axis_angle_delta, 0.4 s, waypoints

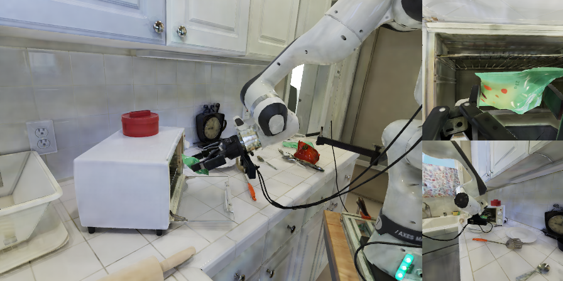R 594 21 126, 84 35 -42, -38 92 0, 77. Camera 332 655 418, 29 -91 -29, -95 -32 4

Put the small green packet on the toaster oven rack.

position: 7.3 2.6 -1.5; rotation: -0.66 -0.36 -0.66 0.1; gripper: 3.7
